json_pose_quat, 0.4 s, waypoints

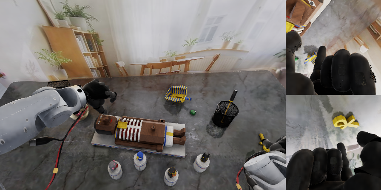R 401 -542 51, 79 -4 -61, 5 100 0, 37, tips -20 -127 217, -6 -167 203, -6 -114 116, 1 -118 100, 4 -112 83. L 522 136 162, -9 -24 -97, 94 -34 0, 43, tips -24 141 199, -14 189 192, -14 134 98, -5 130 90, 3 129 80. Camera 93 -19 711, 66 1 -75, -1 -100 -2
{"right": {"position": [0.401, -0.542, 0.051], "rotation": [0.441, 0.024, 0.897, -0.013], "gripper": 0.037, "thumb": [-0.020, -0.127, 0.217], "index": [-0.006, -0.167, 0.203], "middle": [-0.006, -0.114, 0.116], "ring": [0.001, -0.118, 0.100], "little": [0.004, -0.112, 0.083]}, "left": {"position": [0.522, 0.136, 0.162], "rotation": [0.073, 0.811, 0.571, -0.105], "gripper": 0.043, "thumb": [-0.024, 0.141, 0.199], "index": [-0.014, 0.189, 0.192], "middle": [-0.014, 0.134, 0.098], "ring": [-0.005, 0.130, 0.090], "little": [0.003, 0.129, 0.080]}}

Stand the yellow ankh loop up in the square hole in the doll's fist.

{"right": {"position": [0.398, -0.542, 0.011], "rotation": [0.440, 0.023, 0.898, -0.013], "gripper": 0.040, "index": [-0.006, -0.166, 0.203]}, "left": {"position": [0.522, 0.136, 0.163], "gripper": 0.042, "thumb": [-0.024, 0.140, 0.199]}}
